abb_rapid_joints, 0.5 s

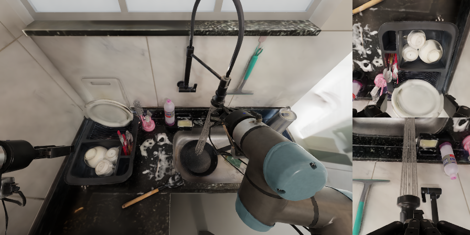R joints 82 -115 117 -149 -81 -6, 503 -194 488, 84 5 -53, -6 100 0, 0. L joints 73 -126 112 -103 -82 -16, 375 365 428, 48 -1 -87, -1 100 -2, 88. Camera 199 -33 866, 57 0 -82, 0 -100 0
T_ROB_R: MoveAbsJ [82.4,-115.4,117.1,-149.0,-80.9,-6.0], vmax, fine, tool0;
T_ROB_R: g_MoveTo 0.0;
T_ROB_L: MoveAbsJ [72.6,-126.5,111.8,-103.4,-82.3,-16.3], vmax, fine, tool0;
T_ROB_L: g_MoveTo 87.6;

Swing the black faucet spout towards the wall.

T_ROB_R: MoveAbsJ [83.2,-101.5,115.4,-173.4,-78.6,-4.1], vmax, fine, tool0;
